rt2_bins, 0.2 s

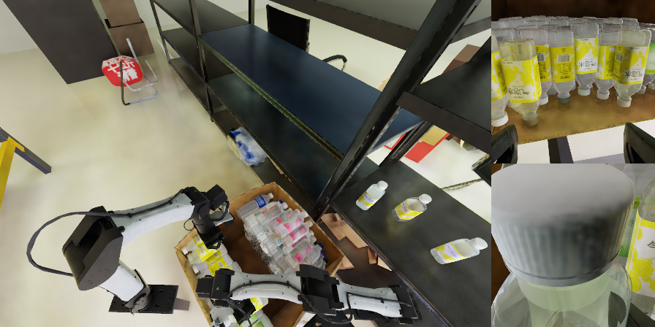R -20 64 -62, -26 -22 -94, 76 56 -34, 53. L 185 186 50, -18 -14 -97, -77 -60 22, 72. Camera -43 51 791, 62 2 -78, 2 -100 -1

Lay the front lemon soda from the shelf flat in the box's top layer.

0 128 128 127 128 128 128 177 128 128 128 128 128 128 66
